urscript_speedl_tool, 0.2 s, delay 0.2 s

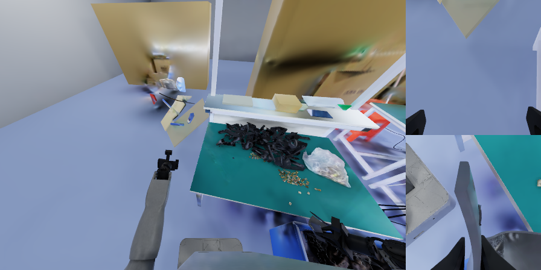R 548 711 36, -50 80 34, 64 8 76, 13. L -245 734 438, -11 62 78, 99 17 1, 89. Base. Camera 817, 0 72 69, 100 0 0

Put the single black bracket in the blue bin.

speedl(in_tool([-0.138, -0.040, -0.037, -0.11, -0.05, 0.19]), a=5) # right
rq_move(232) # right
speedl(in_tool([0.000, 0.000, 0.000, 0.00, 0.00, 0.00]), a=5) # left
rq_move(3) # left
set_base([0.000, 0.000, 0.00])
